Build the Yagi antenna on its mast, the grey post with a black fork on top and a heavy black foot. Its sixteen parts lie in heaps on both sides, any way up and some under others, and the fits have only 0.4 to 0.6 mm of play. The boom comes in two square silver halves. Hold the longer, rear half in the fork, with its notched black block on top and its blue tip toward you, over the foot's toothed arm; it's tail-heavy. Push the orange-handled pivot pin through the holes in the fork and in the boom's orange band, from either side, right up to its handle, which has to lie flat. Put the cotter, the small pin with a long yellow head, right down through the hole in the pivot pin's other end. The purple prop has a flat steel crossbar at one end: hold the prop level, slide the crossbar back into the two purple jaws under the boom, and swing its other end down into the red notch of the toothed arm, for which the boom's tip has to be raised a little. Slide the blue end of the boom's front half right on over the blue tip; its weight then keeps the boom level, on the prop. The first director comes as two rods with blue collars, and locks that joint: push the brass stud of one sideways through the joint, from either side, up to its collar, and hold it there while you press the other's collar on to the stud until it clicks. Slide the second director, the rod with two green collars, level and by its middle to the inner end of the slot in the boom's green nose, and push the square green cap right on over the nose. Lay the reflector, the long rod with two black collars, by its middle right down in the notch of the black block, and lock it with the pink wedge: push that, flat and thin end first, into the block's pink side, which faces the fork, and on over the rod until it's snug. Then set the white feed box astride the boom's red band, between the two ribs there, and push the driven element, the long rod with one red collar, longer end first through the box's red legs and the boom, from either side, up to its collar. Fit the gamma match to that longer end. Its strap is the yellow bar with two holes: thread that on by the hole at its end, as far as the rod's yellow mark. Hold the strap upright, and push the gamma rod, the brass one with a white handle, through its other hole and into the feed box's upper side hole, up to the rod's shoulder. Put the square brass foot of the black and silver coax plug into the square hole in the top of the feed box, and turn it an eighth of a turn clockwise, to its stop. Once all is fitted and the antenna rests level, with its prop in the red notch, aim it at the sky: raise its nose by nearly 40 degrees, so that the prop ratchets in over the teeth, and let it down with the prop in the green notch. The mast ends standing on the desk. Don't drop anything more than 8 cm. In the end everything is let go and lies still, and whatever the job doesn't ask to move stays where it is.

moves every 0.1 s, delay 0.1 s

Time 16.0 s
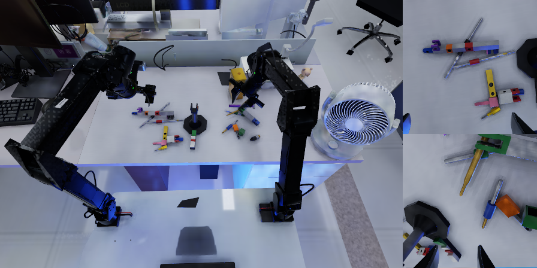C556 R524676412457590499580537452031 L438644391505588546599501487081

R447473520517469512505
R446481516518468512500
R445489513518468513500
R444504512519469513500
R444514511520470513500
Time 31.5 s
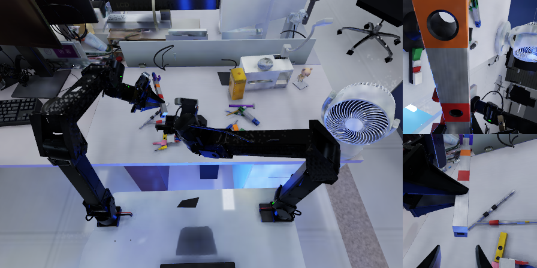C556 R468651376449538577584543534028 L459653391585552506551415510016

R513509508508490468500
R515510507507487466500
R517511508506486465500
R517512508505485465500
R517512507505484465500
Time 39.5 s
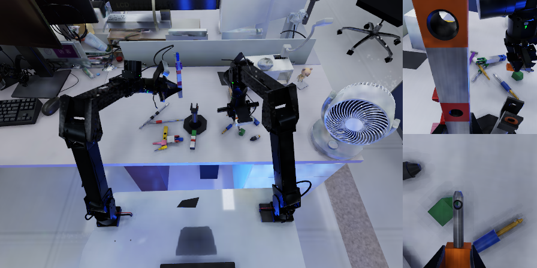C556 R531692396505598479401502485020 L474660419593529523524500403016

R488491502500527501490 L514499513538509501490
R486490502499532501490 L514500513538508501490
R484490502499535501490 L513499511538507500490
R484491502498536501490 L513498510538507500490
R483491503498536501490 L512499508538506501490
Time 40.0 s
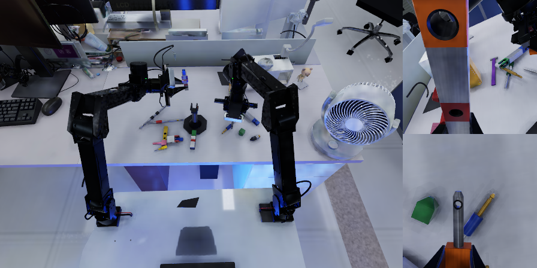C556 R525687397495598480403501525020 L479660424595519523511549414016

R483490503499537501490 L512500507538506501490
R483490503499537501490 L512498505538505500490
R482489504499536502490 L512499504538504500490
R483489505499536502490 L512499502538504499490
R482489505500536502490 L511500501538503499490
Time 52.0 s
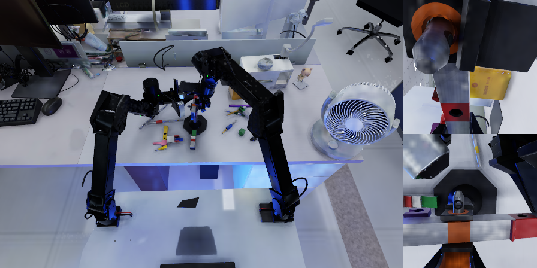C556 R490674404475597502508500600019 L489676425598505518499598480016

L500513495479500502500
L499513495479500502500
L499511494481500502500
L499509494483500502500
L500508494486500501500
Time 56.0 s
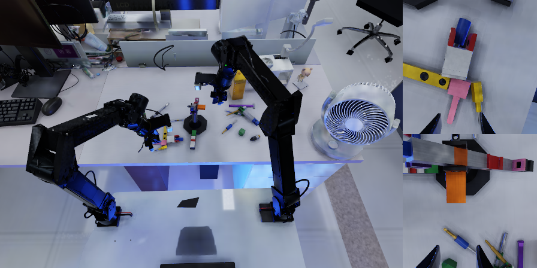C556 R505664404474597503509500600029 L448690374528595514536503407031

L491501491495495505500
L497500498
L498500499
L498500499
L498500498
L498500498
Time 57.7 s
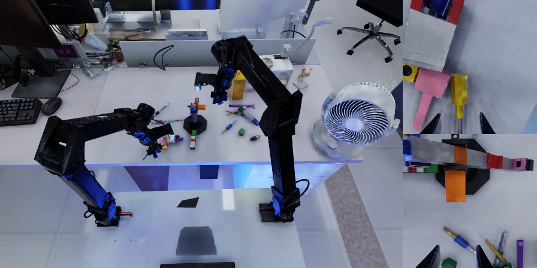C556 R505664404474597503509499600029 L448703372523597511541500409031

L502504502500500500468
L501502501500500500482
L501502501500500500494
L501501501500500500494
L501502501500500500494
L501489500
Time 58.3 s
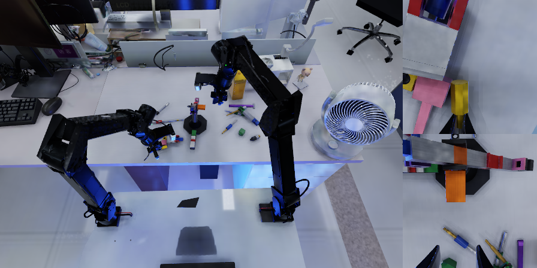C556 R505664404474597503509499600029 L448704373523597511541501409006

L500476500
L500467499
L499465497
L498479496
L499492496
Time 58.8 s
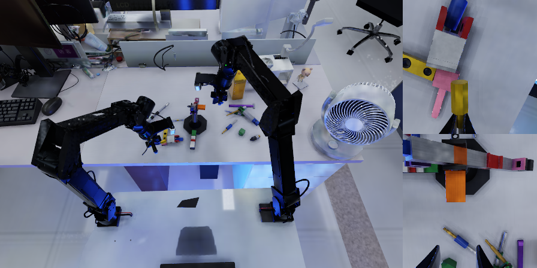C556 R505664404474597503509499600029 L449692373524596512541501409006

L499499497
L499499498
hold
hold
hold
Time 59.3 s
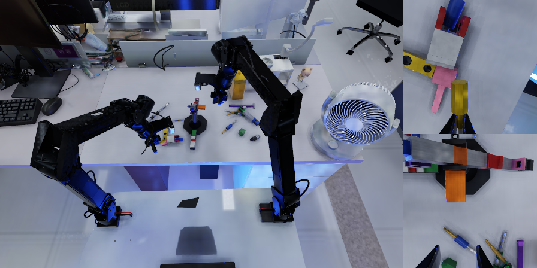C556 R505664404474597503509499600029 L449692373523597511541500409006

hold
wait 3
R497491496496505507500 L509489503502500495494
R495483491493509514500 L517478506503499490494
R492473485489514521500 L528464510506499484494
R490469483487517525500 L534457512506499481494
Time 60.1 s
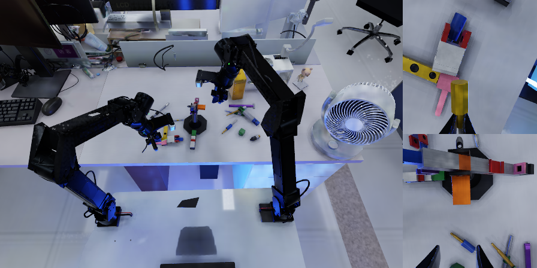C556 R504658401462592500517508598029 L453685374532594515541501409006

R487468484486518527500 L536453513507499479494
R486467484486518527500 L537452514507499478494
R486465485486518527500 L536452513508499478494
R487464485485517528500 L537451514508499478494
R488466486486516527500 L537449514508499478494
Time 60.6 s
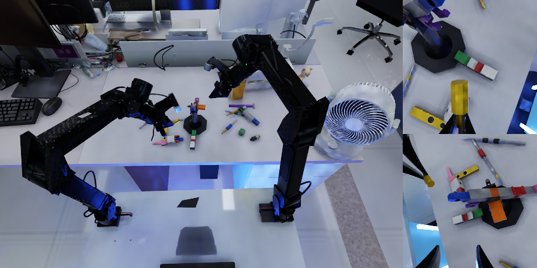C556 R500644393429570498535539585029 L469664381558577527543499410007

R490469487487514525500 L537448514508499478494
R491473490489512520500 L534451513507499480494
R492476492491510517500 L531454512507500481494
R494486497494506511500 L525462510506500484494
R496492500497502506500 L520470509505500487494
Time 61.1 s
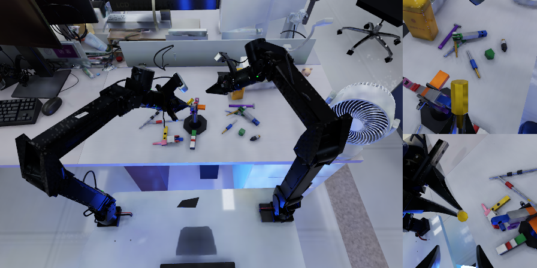C556 R498633388412548504536561571029 L483645386576555535544497410007

R498498501 L512482506503500492494
R498499500 L507490504502500495494
R498499500 L504494503
R498499500 L503495502
L503496502
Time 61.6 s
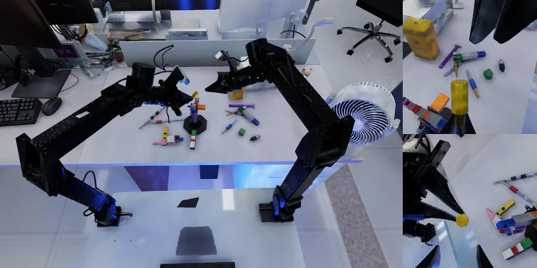C556 R497632388412546504535562570029 L485641387578550537544496410007

L503496502
L502497501
L501498501
hold
hold
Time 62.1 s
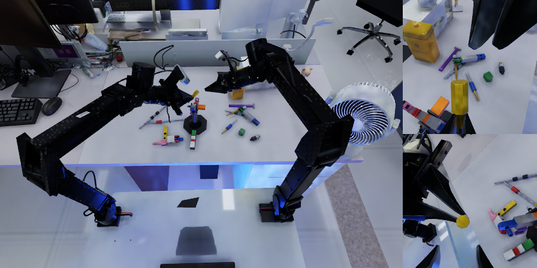C556 R497632388411546503535562570029 L486641388579548537544496410007

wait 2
R495503501
R490506502
R486508502
R486508503501500500500
R488507503
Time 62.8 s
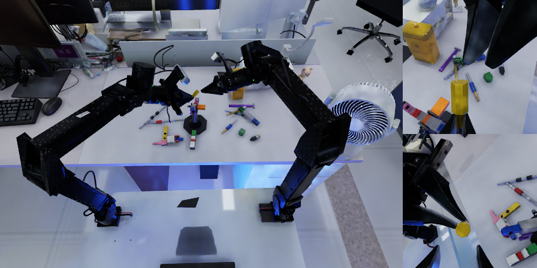C556 R493634388411545502533563570029 L486641388579548537544496410007

R490507503
R494504503
R495504503
R494504502
R494504502
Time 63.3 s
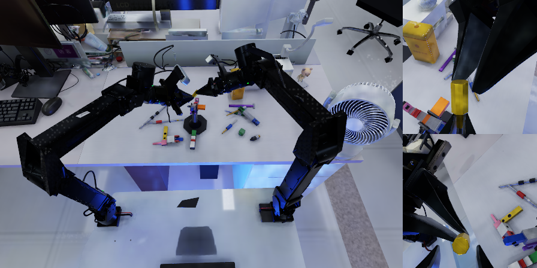C556 R489636389410544502533563570029 L486641388579548537544496410007

R494504503
R494505503
R494505502
R497503502501501499470
R499502502501501499470
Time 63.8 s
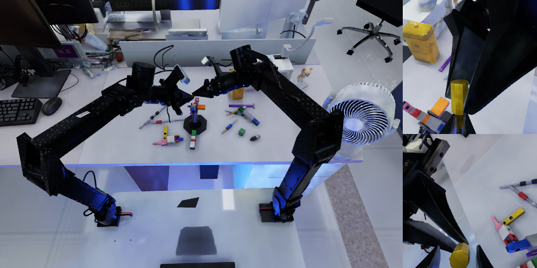C556 R486638389411545502533563570017 L486641388579548537544496410007

R500501502501501499483
R499500501501501499487
R499500501501501499487
R499500501501501499487
hold
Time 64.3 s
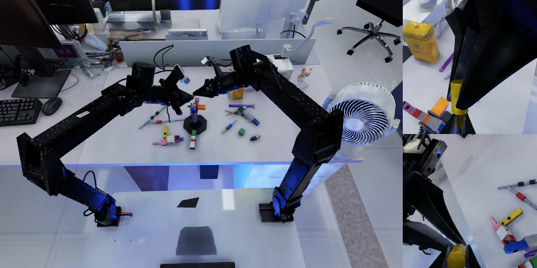C556 R486638389411545503534562571013 L486641388579548537544496410006

hold
hold
hold
L501500499500500500515
L501499499500500500515
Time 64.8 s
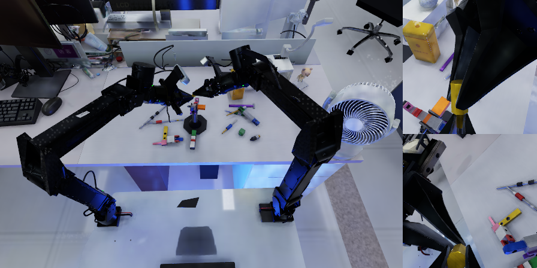C556 R486638389411546503535562571013 L486641388579548537544496410009

L500500499500500500512
hold
hold
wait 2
L492496498
L486493495
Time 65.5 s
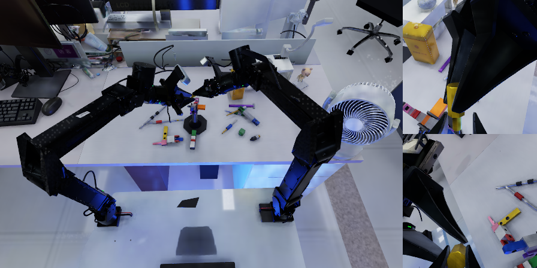C556 R486638389411546503535562570013 L485640388579548537544497410020

L485493492
L491498493
L493500494
L493500495
L492499495
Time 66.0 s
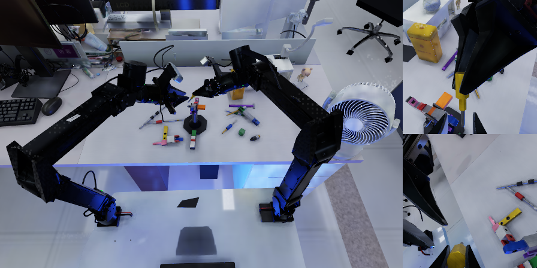C556 R486638389411546503535562570013 L480636386579547538545496411020

L493499495
L493499495
L494499495
L494499495
L497500496
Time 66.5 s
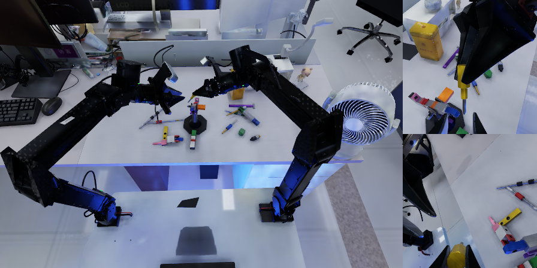C556 R486638389411546503535562570013 L477635384579548538545496411020

L499501497
L500501498
L500501498
L500501498
L500501498
hold
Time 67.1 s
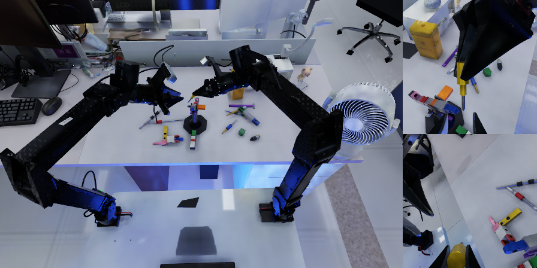C556 R486638389411546503535562570013 L477635384579548537544496411020

hold
hold
hold
R495505510506497494490 L492508505500499501500
R490509521512494488490 L484516510501498501500
R488519527517491481490 L474527517501496502500
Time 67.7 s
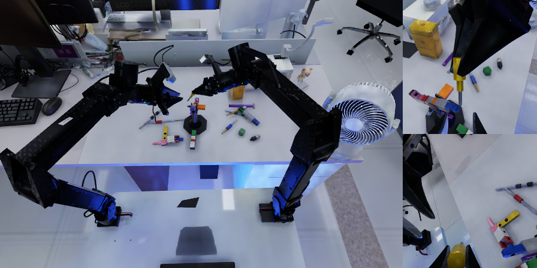C556 R485637391412548503535558574013 L475637384579549537545496411020

R490526526519489477490 L471531521502495502500
R492529522519486475490 L471529521502496502500
R495530518518484475490 L474528518502497502500
R498532513516482476490 L480522514502497501500
R500532509515481476490 L484518511
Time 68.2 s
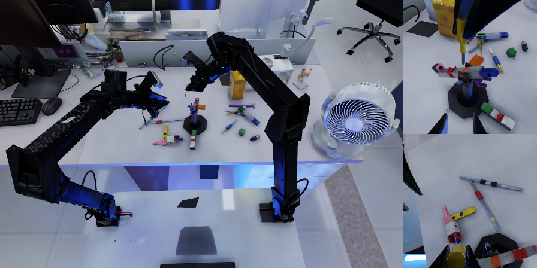C556 R479648403433574505528519594013 L461651393574551544552499415020

R502529505512482479490 L492510507
R503526502510483481490 L497505503
R504525501506489487490
R504525500503494492490
R503517500501498496490 L500502500
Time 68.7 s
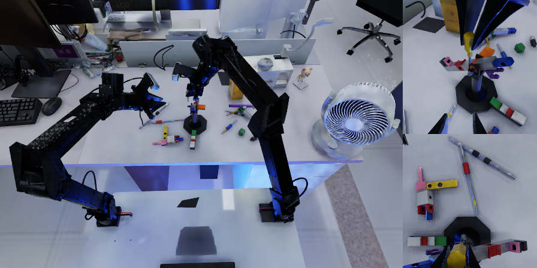C556 R479660404450587503509502600013 L459652394574550545552500415020

R502505502 L500502500
R501498501
hold
hold
hold
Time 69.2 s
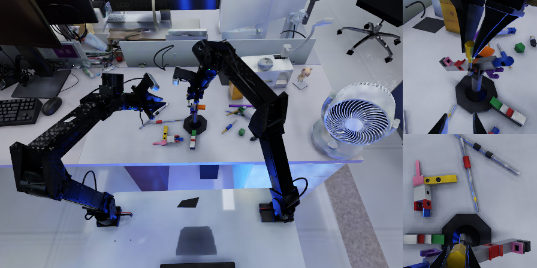C556 R479661405451587504509501600013 L459653394574550545552499415020

hold
hold
hold
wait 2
R500502500
R500503500
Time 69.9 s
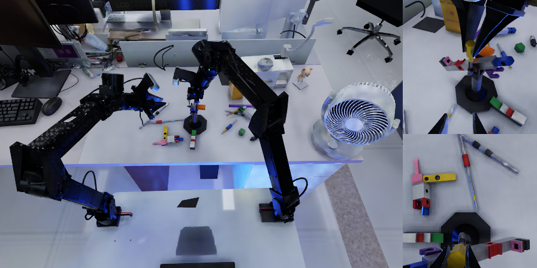C556 R480661405451587504509500600013 L459653394574550545552499415020

R500503500
R500503500
R500502501
R499502501
hold
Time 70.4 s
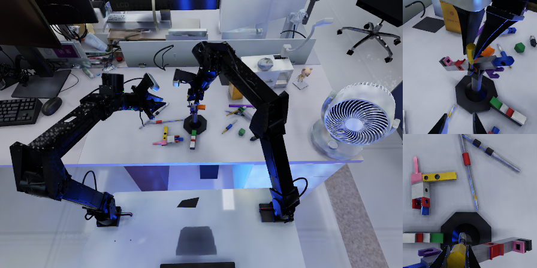C556 R480662405451587504509500600013 L459653394574550545552499415020

hold
R500502500
R500502500
R500502500
R500502500
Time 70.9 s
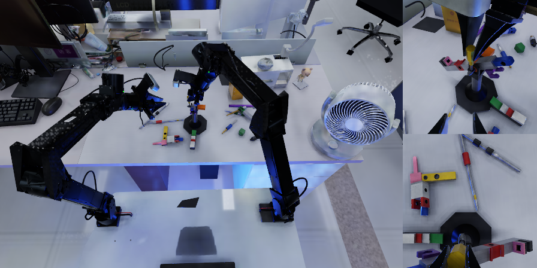C556 R479663405451587504509500600013 L459653394574550545552499415020

R500503500
R500503500
hold
hold
hold
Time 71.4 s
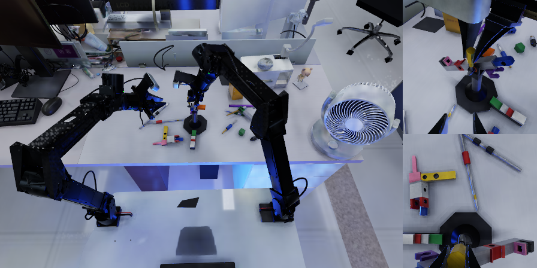C556 R479664405451587504509500600013 L459653394574550545552499415020

hold
R501503500
R501505500
R500506501
R500507501
R501507501
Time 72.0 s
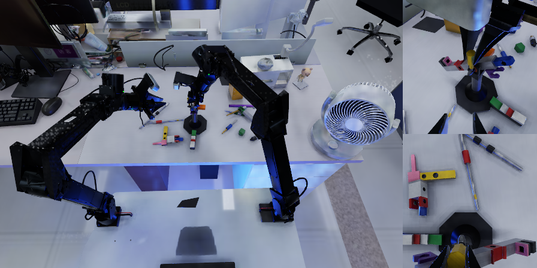C556 R479666404451587504509500600013 L459653394574550545552499415020

R501507501
R500503501
R501502501
hold
hold
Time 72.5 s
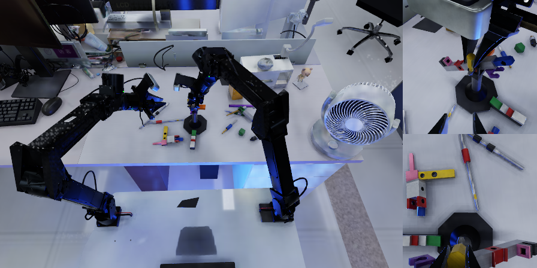C556 R479667404451587504509500600013 L459653394574550545552499415020

R501502500
hold
hold
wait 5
R501501500500500500514
R500501500500500500507
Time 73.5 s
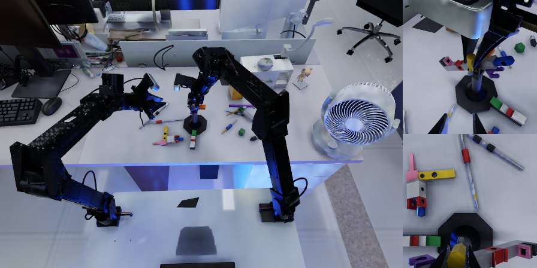C556 R479667404451587504509500600014 L459653394574550545552499415020

R500501500500500500505
R499498500
R498498500
R498499500
R498499500
hold
R505489499
R510479498
R523473495494509500500
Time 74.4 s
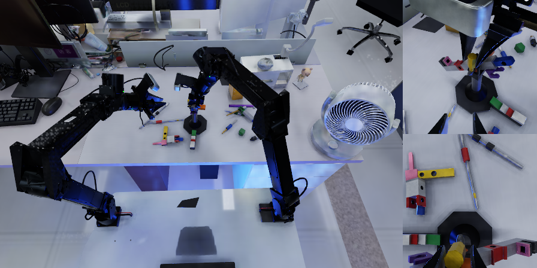C556 R481665405451587504509500600021 L459653394574550545552499415020

R533471493489519499500
R538476490485527499500
R537481489483531499500
R535489491482533498500
R533494493482533498500
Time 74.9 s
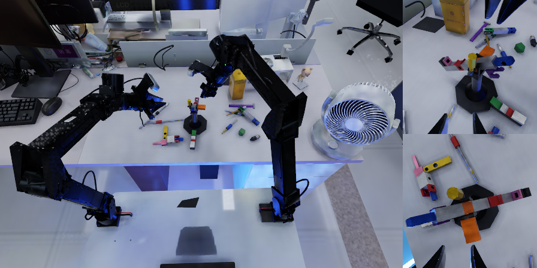C556 R497654403454588506545518587021 L459653394574550545552499415020

R532501499482534498504
R531505504483534498500
R530510508483534498505
R529513510483534497500
R529515511483534497500
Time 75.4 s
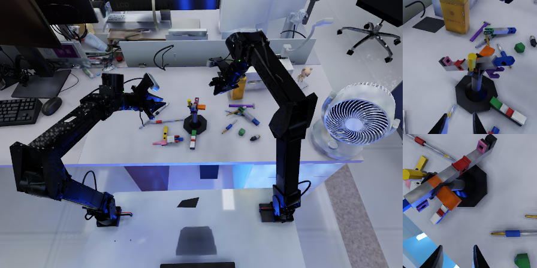C556 R510656405459591506581534547025 L459653394574550545552499415020

R529517511483534498500
R529515510484534498500
R529515510485534498500
R530516509484535498500
R530516508484535498500
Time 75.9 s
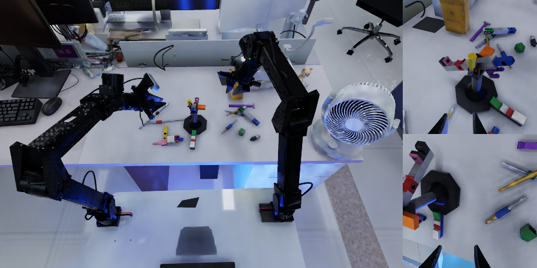C556 R523662411463593505592537492025 L459653394574550545552499415020

R531516506484535498506
R531515506485535498506
R531515505485535498500
R531517505485535497500
R530519506485535497500
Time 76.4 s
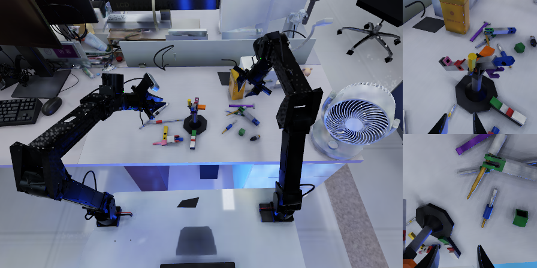C556 R537669415467594503574528438031 L459653394574550545552499415020

R529519508485535498500
R527525515486535498500
R525531520486535497500
R523539524486535497500
R522542524486535497500
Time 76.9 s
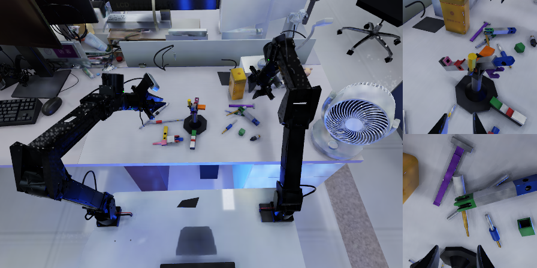C556 R548681424470595501531511406031 L459653394574550545552499415020

R519538519487531498500
R518533514489527497500
R512519506493516498500
R507508500496507498500
R503501497498502498500
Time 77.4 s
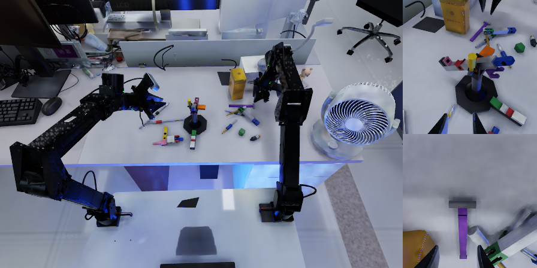C556 R554693431471596499499499400031 L459653394574550545552499415020

R502501497
R502502496
R502501496
R502501497
R501500498
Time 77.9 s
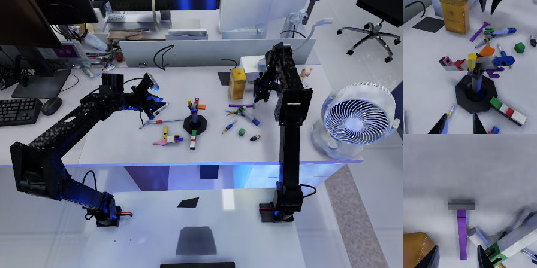C556 R554694430473596498498497400031 L459653394574550545552499415020

hold
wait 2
R498507501501500510500
R495513501502500519500
R492518503503501521500
R489518506505500518500
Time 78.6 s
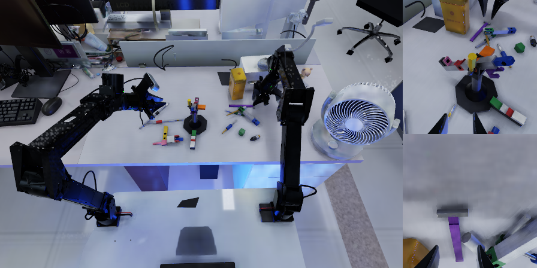C556 R553700429457590497496494400031 L459653394574550545552499415020

R486515506505499511500
R486512505504499506500
R492505504503499502469
R496500503502500501469
R499500501500500500481
